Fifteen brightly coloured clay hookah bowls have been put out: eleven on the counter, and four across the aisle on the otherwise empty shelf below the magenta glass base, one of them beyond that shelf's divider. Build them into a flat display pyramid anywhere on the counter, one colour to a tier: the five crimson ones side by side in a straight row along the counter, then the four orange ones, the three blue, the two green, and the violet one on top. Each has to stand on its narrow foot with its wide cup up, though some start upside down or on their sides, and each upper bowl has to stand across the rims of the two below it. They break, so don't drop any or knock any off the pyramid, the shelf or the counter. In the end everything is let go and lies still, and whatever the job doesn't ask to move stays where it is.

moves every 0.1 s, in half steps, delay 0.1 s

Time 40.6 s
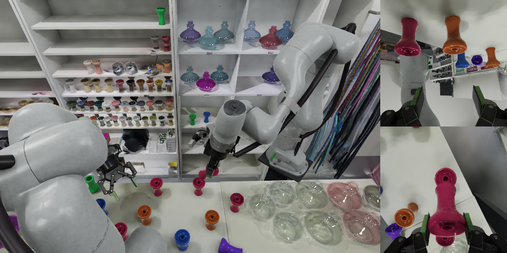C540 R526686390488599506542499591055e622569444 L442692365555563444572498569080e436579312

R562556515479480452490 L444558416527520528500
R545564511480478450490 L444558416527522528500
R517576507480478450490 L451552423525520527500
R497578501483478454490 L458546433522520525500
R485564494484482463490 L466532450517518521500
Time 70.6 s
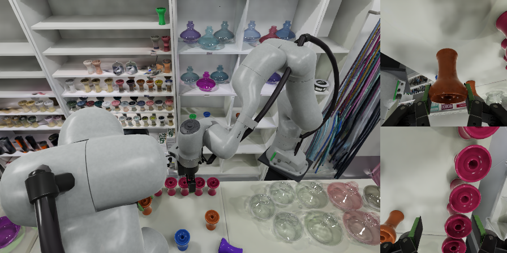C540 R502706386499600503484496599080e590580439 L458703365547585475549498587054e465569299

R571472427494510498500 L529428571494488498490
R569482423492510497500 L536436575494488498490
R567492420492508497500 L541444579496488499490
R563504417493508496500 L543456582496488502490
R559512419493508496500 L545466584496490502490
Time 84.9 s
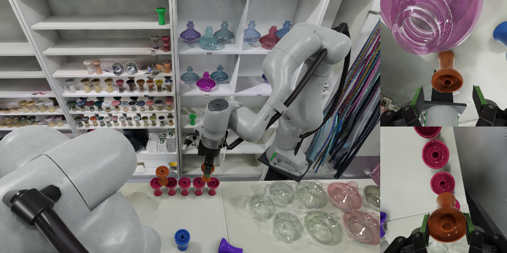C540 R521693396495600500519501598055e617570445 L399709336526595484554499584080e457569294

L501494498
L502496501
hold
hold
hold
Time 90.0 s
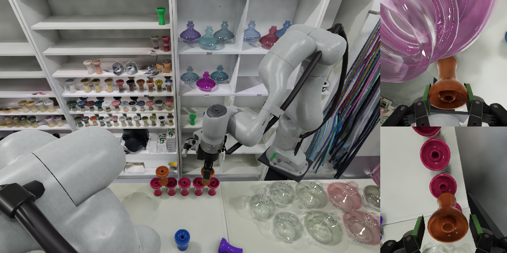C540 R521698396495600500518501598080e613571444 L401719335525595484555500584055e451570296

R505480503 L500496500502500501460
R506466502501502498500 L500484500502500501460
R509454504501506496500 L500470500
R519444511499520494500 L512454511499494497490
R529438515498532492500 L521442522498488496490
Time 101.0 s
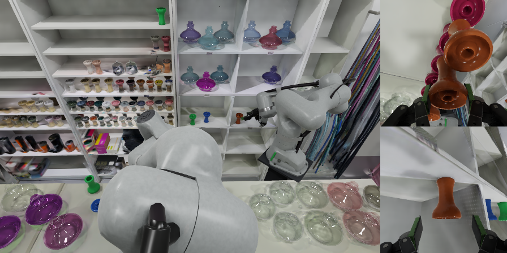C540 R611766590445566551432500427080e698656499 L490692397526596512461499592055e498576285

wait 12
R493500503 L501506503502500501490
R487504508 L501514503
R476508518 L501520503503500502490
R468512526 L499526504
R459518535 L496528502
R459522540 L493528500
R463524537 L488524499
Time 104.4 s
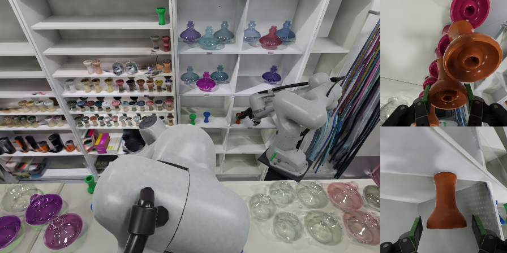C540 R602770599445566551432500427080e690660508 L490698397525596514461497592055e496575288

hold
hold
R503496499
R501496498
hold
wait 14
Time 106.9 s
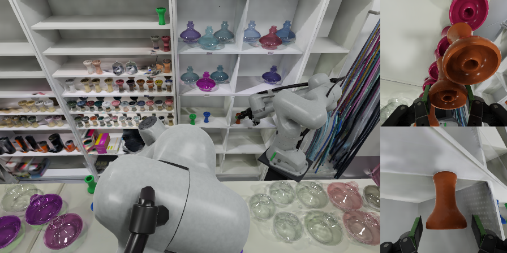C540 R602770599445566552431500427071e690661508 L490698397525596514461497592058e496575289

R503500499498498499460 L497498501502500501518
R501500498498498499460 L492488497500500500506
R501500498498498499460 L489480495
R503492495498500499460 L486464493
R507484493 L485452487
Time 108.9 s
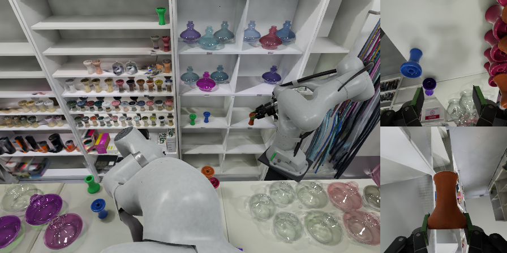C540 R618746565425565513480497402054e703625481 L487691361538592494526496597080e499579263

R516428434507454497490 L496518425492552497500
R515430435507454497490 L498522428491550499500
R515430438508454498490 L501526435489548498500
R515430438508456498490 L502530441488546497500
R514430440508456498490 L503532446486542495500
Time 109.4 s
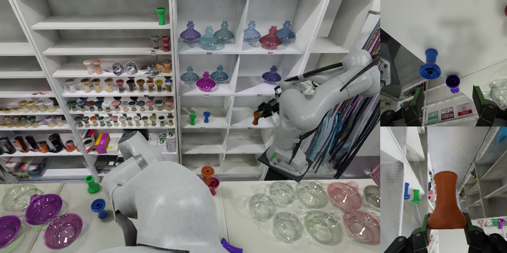C540 R620734550424565491509497400054e700613473 L488694351537591482554495584080e497578262

R514430440508456498490 L505536450483538496500
R515430442508454498490 L506536456483536496500
R515430442508454498490 L505536460484534499500
R514430444510452500490 L502534468486532500500
R513432446510452500490 L502532472487528501500
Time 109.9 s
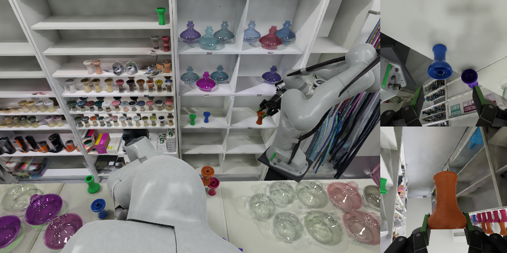C540 R621722536430564469538497407054e696604467 L491700344536588469571496570080e492575267

R510432446510452500490 L501530477490526500500
R509432448509452501490 L502528479490524500500
R506432448509450501490 L500526483492522502500
R505432450511448502490 L498524484491520503500e489492538
R502432451511448502490 L496520485492516504500e491494535
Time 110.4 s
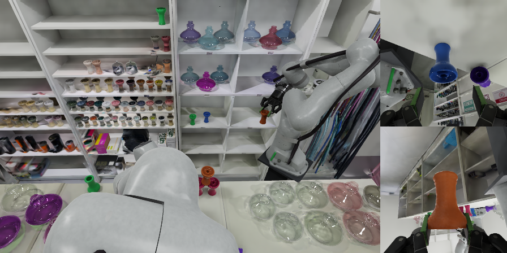C540 R621709521442563448565496424054e692597463 L493705340533586461579497561080e489573274

R501430452512446503490 L495518487492516504500
R497430454512446503490 L490516490495512504500
R495432458512444503490 L487514491495510504500
R491432460512444503490 L487512491495508504500
R487434462511444505490 L487510491495506504500
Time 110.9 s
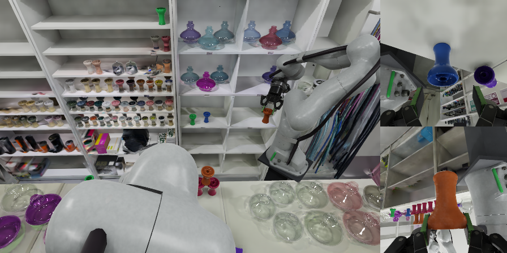C540 R619696506466563430589496454054e688592461 L495708338531586458583497556080e488572277

R482434466511444505490 L486508493495504504500
R480436469512444508490 L483506493497504505500
R473436472510444510490 L483506493497504505500
R465436476509442511490e501502520 L483506493497504505500
R457436481509442511490e500504532 L483506493497504505500
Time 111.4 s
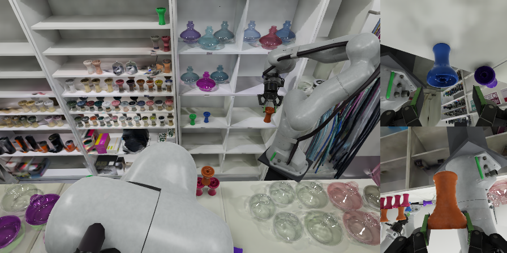C540 R617686495491563423599495484054e684589462 L495709338531585458583497555080e487572278

R449434482510442514490 L485504494495502504500
R442432482507444514490 L489504495
R435430482505444518490 L494502498
R427428482502444518490
R422428483502444518490 Le510502500
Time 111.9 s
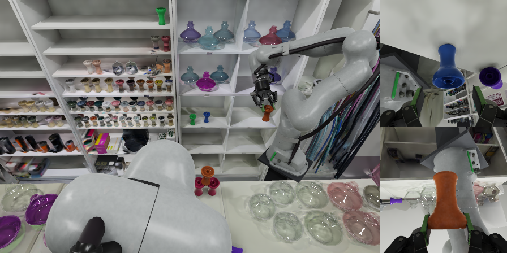C540 R612679488520565427597493521054e680587469 L493710337529585456584499554080e487572279

R419426488500446517490 L502496504e512504496
R414426492500446517490e442480560 L502496504
R407428498498446518490e426472556 L503494502
R405430501497444515490 L504494501
R399434506497444512490 L504496498
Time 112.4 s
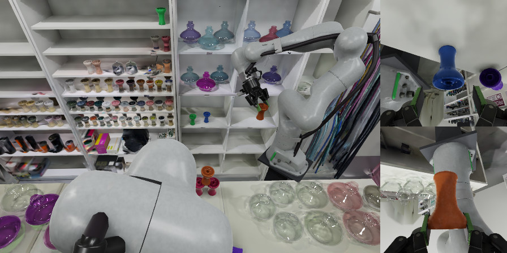C540 R600670482544567440582497557054e670584480 L493710338528585456584500554080e487572280

R392436506498442511490 L504496498
R385438509498442511490 L504496498
R381438508498442511490
R375440510498444511490
R373442513496446509490
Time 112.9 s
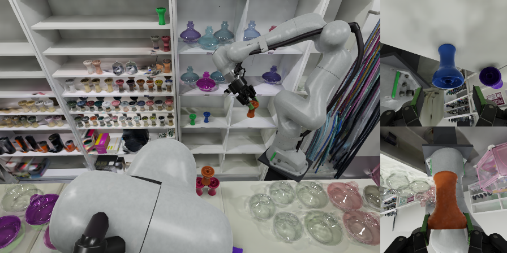C540 R587665481561567458559497581054e652578484 L493709337529585455584500554080e487572280

R370446513495448511490e351458442
R369450515493450510490e353464424
R369452515494448508490
R368452512494448508490 L496500499
R368454505494446508490 L496500499
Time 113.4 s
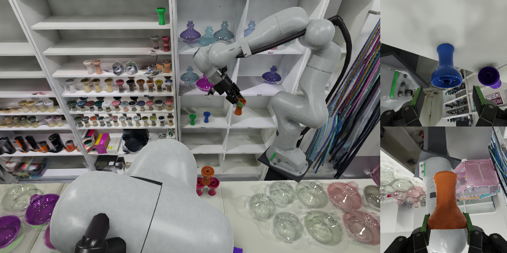C540 R570661482570568481528498596054e629572476 L493709338529585456584500554080e488572280

R369454501494444508490 L497500498
R372456496494444508490 L497502498
R377456492494444508490 L498502496
R381458490496444509490 L498502496e509504497
R384460486495442511490 L498502496e509504497
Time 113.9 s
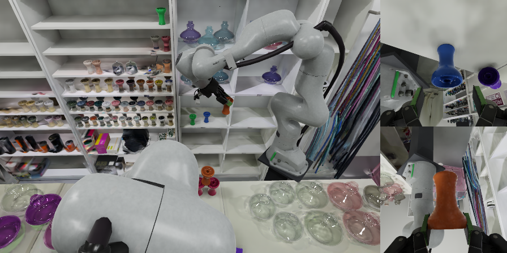C540 R553659481574568505494500600054e610571458 L493709338529585456584500554080e488572279

R385464485495440511490 L498502496
R388464487497438512490 L498502499
R392466485497436512490
R396466483497436512490
R415466486494452513490
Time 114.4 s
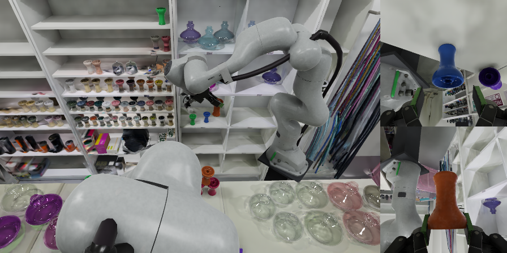C540 R538658477567567530458501591054e603573445 L493709337528585456584501555080e489572279

R421466485494456513490
R426466488494458513490
R426466488494458513490
R436464488495466511490
R440466486495470511490
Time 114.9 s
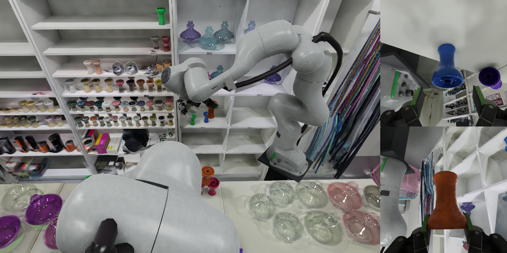C540 R532658474560568542441502581054e602574442 L493709337529585456584500554080e489572279

R443466488495472511490
R443466488494472513490
R444466486494472513490
R444468486494472513490 Le509504497
R445468485495472511490 Le511504498
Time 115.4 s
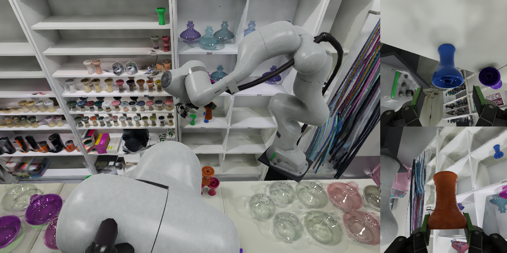C540 R528658472555568549431503573054e602574441 L493709337529585456584500554080e490573279

R450468488495476511490
R456468490495482511490
R460468495494486513490
R463468497494488513490e511492522
R462468499494488513490
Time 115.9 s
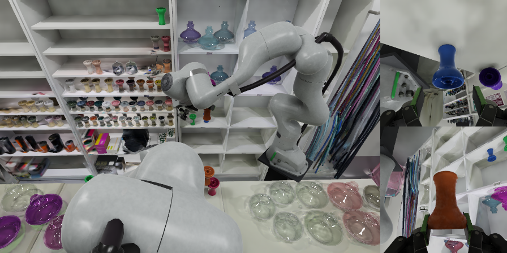C540 R527658471552567552428503569054e603574441 L493710337529585456584500554080e491573279

R463468497492488512490
R471470497492492512490
R481472499492496509490
R493482500494498505490
R500492500
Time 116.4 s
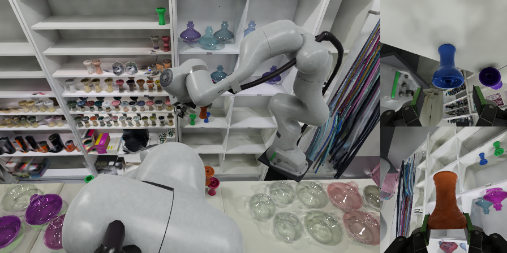C540 R522654470546571553424501565054e603574442 L493709337529585456584500554080e491573278

hold
R504506498
R504510498
R504510501
R503508502
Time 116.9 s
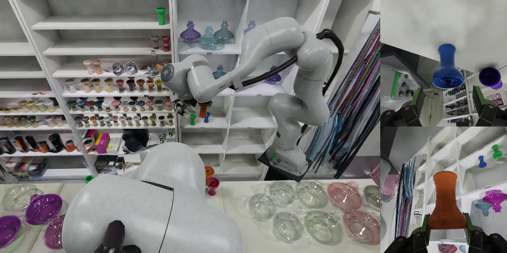C540 R522653470545572552424501565054e604573444 L493709337529585456584500554080e491573278

R501504503
hold
R494500501
R494500501
R494500501
R494500501
R494500501
R494498501
R497498501
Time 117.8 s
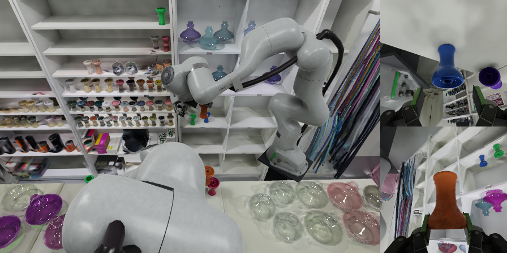C540 R522654470546571553424501565054e604573443 L493709337529585456584500554080e491573278

R497496501
hold
hold
R487500484500484500490
R474504470500468500490
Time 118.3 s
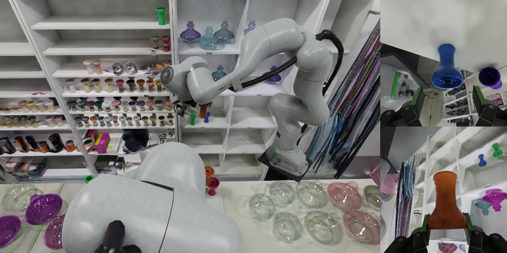C540 R522654471546571553424501565054e604573443 L493709337529585456584500554080e491573278

R465506455500452500490
R465510445499442497490
R471514439498438496490
R477516441496438495490
R483516440495438494490
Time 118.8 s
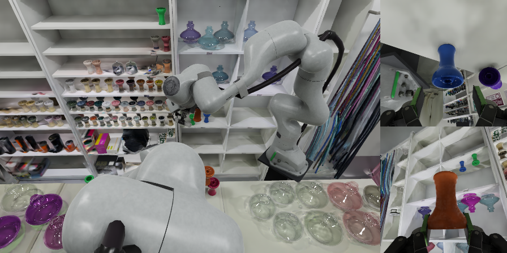C540 R512655462527569567408498539054e605573441 L493709337529585456584500554080e491573278

R488514439493438496490
R494512438493436496490
R498514436492436497490
R503516432492436494490
R505518428492436494490 Le509504497
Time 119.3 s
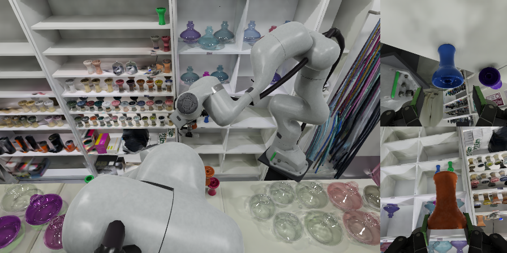C540 R506657452505567574400499507054e608572441 L493709337529585456584500554080e491573279

R506518427492436494490 Le509504497
R507518425493436496490
R511520423493436496490
R515520421495436497490
R516522419495436497490
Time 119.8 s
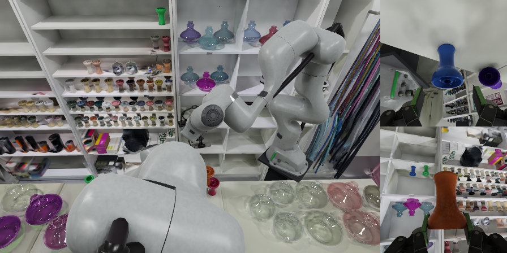C540 R502660439479567571404500471054e613570446 L493709337529585456584500554080e492573279

R517522417496436495490
R518522416496436495490
R520522417496436495490
R520524417497436498490
R522526418497436498490e532494546
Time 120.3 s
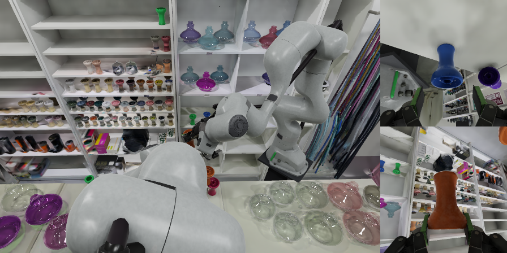C540 R500665424455566560421501439054e616570450 L493709337529585456584500554080e492573279

R522530418498438496490e528496541
R521532420498438496490
R517536425498438496490
R516540426498438499490
R519550433498442499490 Le509504497
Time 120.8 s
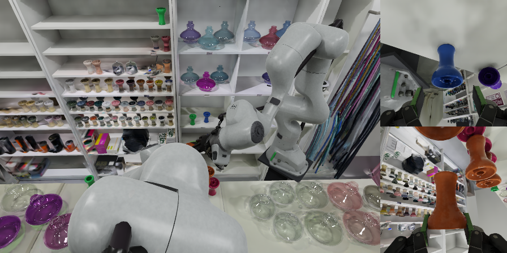C540 R499672408436566540448502414054e617569451 L493709338529585456584500554080e493574278

R518554442499448497490 Le509504497
R518548456498460496490
R512548467497472498490
R511546473497480498490
R510544478496484499490
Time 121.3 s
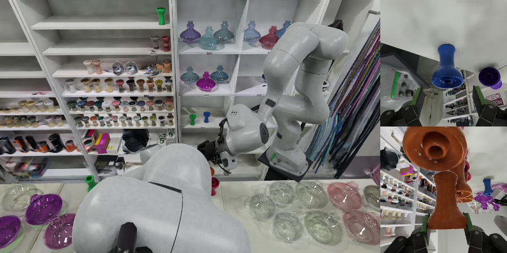C540 R499680399428566522474503404054e616570450 L493709337529585456584500554080e494574278

R511540481496486499490
R512534486496490499490
R512528489494494498490
R511524491494494498490
R511522491494494498490
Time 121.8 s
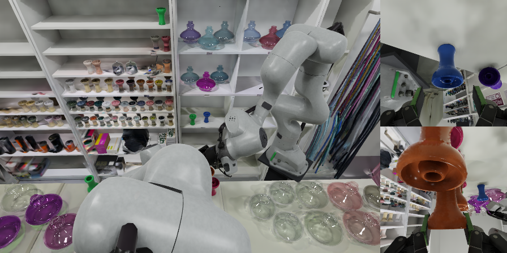C540 R500686397426565518480503402054e613570445 L493709337529585456584500554080e494574278

R510516492494496498490
R510516492494496498490
R510516492 Le509504497
R508512491 Le509504497
R510510492
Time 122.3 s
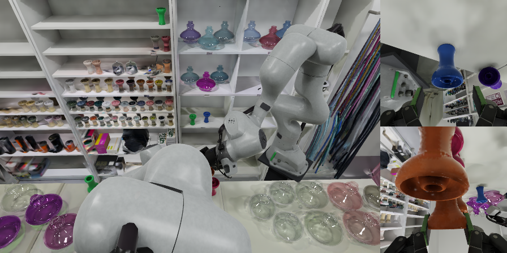C540 R500688397426565516481503402054e613571444 L493709337529585456584500554080e494574278

R508506491
R510504490
R510502490
R510502490
R507502493
